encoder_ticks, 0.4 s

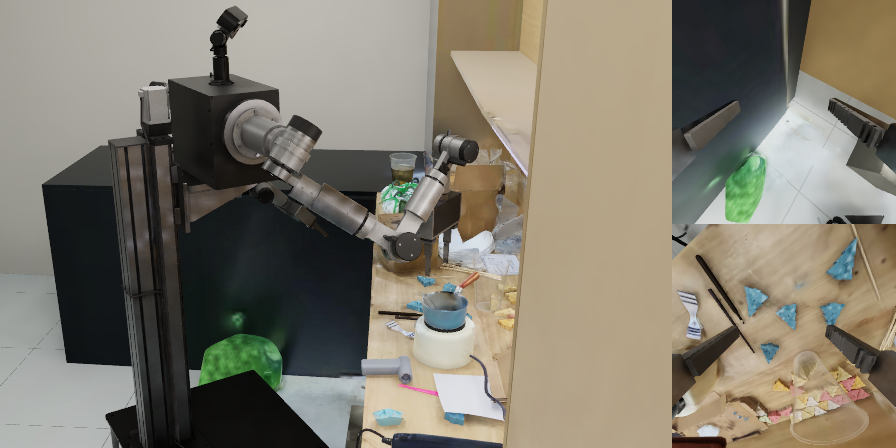R joints 143 -61 -98 -89 36 138 -106, 461 -421 109, 0 0 -100, 91 42 0, 92. L joints -80 -88 103 -100 16 45 -22, 590 401 -86, 72 2 -69, 3 -100 0, 92. Torso joints 620. Base. Head -35 39. Camera -660 -1771 852, 49 80 -34, 85 -52 0
3673,1349,936,1036,2455,3616,844,92,1143,1050,3222,914,2225,2557,1803,92,620,0,0,2048,1654,2489

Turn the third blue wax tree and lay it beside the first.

3673,1349,936,1036,2454,3616,844,88,1143,1050,3222,914,2225,2557,1803,92,620,0,0,2048,1601,2490
